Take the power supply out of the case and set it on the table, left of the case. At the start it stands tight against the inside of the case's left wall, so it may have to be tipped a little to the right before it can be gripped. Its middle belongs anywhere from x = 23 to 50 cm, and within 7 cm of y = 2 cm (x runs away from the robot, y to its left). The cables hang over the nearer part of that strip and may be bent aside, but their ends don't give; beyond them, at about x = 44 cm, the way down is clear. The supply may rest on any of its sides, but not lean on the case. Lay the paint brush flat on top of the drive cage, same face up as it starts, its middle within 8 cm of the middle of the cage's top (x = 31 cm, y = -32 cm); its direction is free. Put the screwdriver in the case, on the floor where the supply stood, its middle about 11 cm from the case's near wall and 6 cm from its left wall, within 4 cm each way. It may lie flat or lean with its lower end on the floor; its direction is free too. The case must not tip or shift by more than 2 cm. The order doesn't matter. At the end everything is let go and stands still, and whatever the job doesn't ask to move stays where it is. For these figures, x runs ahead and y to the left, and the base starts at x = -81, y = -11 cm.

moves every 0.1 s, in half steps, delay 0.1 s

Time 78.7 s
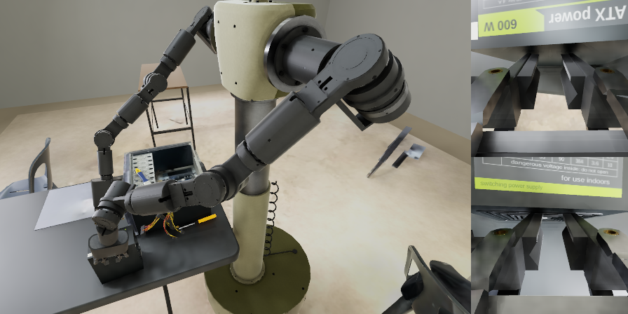C534 R387686395497592461412480458019e427572478 L398688370466590528588520542020e491579341 E500545

R504496495 L497496507
R504498495 L497496507
R503496493 L498496508
R503496493 L499496506
R504498495 L498498508
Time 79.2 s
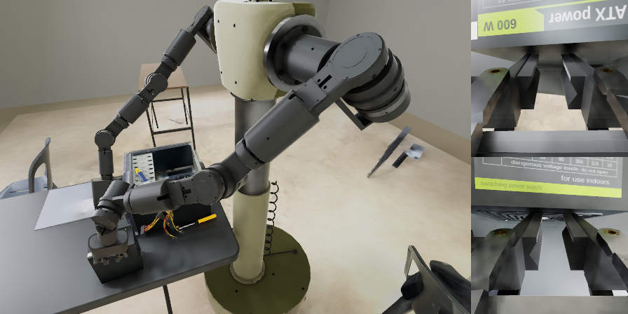C534 R386686396497592461411480459019e428572478 L398688371466590528589520542020e491578341 E500545

R504496495 L497496507 B501501505
R503496495 L497496507
R503496493 L497496507
R503496493 L497496507
R505496494 L498496508
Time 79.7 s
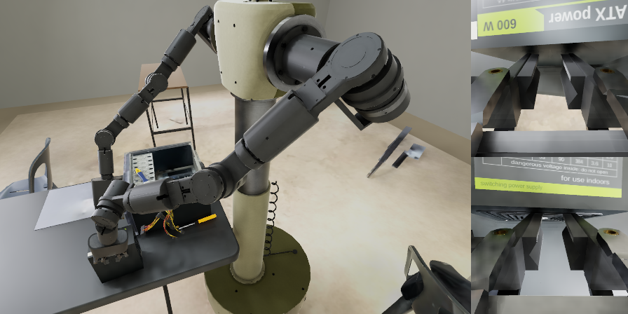C534 R386686396497592461411480458019e428572478 L398688371466590528589520542020e490578342 E500545

R505498494 L498496508
R504498495 L497498505
R504496495 L497496505
R503496493 L496496509
R503496493 L497496507
